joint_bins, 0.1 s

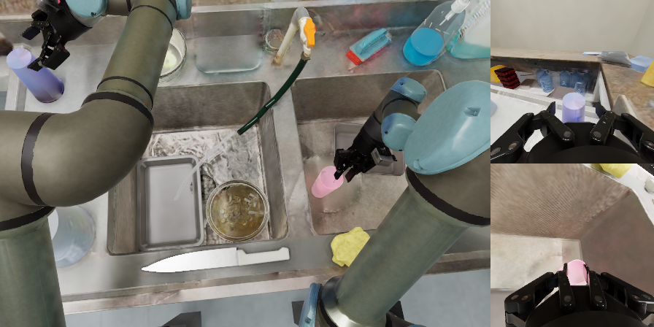R joints 62 -55 115 -120 -84 -28, 422 -292 203, -39 33 -86, 9 94 32, 37. L joints 81 -41 58 -69 -36 47, 722 493 449, -23 86 -46, 97 26 0, 88. Camera 163 59 1175, 31 -7 -95, -10 -99 4

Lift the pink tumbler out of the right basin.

136 128 131 113 114 124 106 128 128 128 128 128 128 255
